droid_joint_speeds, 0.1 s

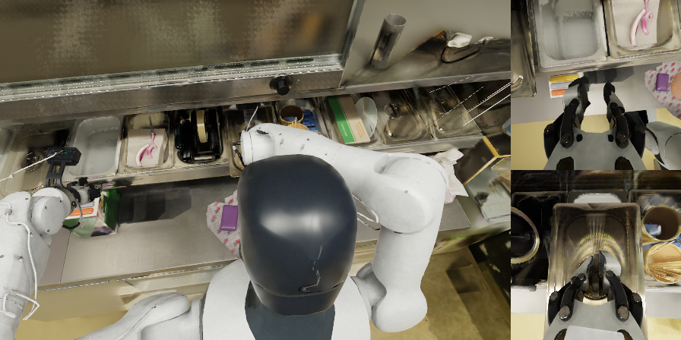R joints -103 94 131 -96 100 40 8, 513 -13 307, 76 1 -65, 1 -100 -1, 9. L joints 56 52 -57 -116 -40 -14 -31, 388 454 296, 68 -7 -73, -12 -99 -1, 26. Camera -76 64 1017, 53 -8 -84, -14 -99 0

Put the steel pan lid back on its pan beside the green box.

[0.00, 0.01, 0.00, 0.00, 0.01, 0.00, 0.00, 1.00, 0.12, -0.38, 0.19, 0.84, 0.17, -0.35, -0.05, 0.79]
